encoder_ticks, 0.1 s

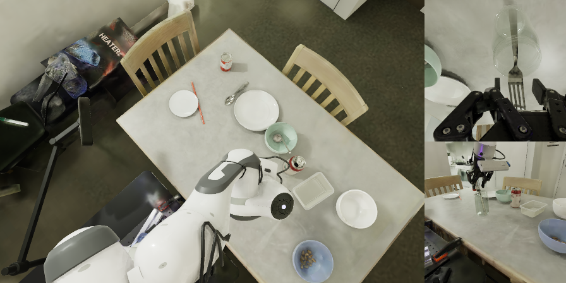R joints 41 -5 -52 -150 39 143 -118, 437 -10 157, 13 41 -90, -96 29 -1, 51. Camera 259 -50 1107, 19 20 -96, 73 -69 -1
2518,1996,1457,344,2494,3678,703,51

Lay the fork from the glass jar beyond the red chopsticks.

2519,2000,1457,345,2498,3678,700,51
